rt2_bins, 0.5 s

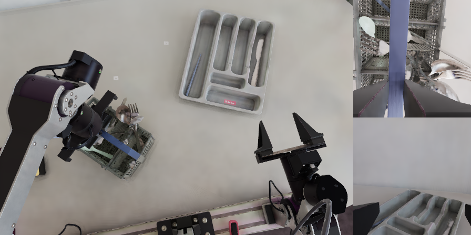R 238 -283 206, 100 4 -3, 4 -100 4, 87. L 289 158 222, -1 1 -100, 72 -69 -2, 16. Camera 147 -1 762, 26 -5 -96, -19 -98 0

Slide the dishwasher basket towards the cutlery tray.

0 128 128 128 128 128 128 0 132 120 127 127 129 112 255
